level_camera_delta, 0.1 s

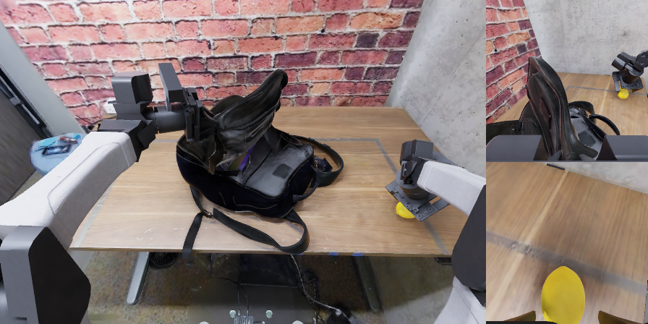R 486 589 368, 65 74 19, 32 -4 -95, 74. L -59 342 447, 91 13 40, 39 12 -91, 14. Camera 641, -1 72 69, 100 1 0

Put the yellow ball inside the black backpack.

R512530504499498502500 L500500500500500500486
